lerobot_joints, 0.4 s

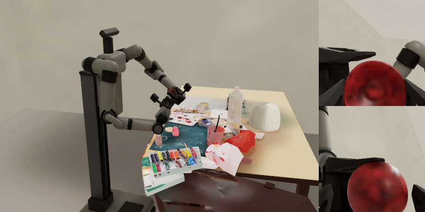R joints 3 15 -23 -93 -1 -72 -51, 362 64 278, -7 91 41, 53 -32 79, 81. L joints -18 57 -42 -100 84 7 -90, 365 74 285, -16 -84 51, -72 46 52, 58. Camera 892 -1666 861, -31 89 -34, 94 33 0
{"right_j1.pos": 3.0, "right_j2.pos": 14.7, "right_j3.pos": -22.6, "right_j4.pos": -92.8, "right_j5.pos": -1.1, "right_j6.pos": -71.6, "right_j7.pos": -50.8, "right_grip.pos": 90, "left_j1.pos": -18.4, "left_j2.pos": 57.4, "left_j3.pos": -41.9, "left_j4.pos": -100.5, "left_j5.pos": 84.2, "left_j6.pos": 7.3, "left_j7.pos": -89.5, "left_grip.pos": 65}

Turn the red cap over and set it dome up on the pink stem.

{"right_j1.pos": 3.9, "right_j2.pos": 13.7, "right_j3.pos": -22.3, "right_j4.pos": -94.3, "right_j5.pos": -2.4, "right_j6.pos": -70.3, "right_j7.pos": -50.3, "right_grip.pos": 90, "left_j1.pos": -18.4, "left_j2.pos": 57.4, "left_j3.pos": -41.9, "left_j4.pos": -100.5, "left_j5.pos": 84.2, "left_j6.pos": 7.3, "left_j7.pos": -89.5, "left_grip.pos": 58}
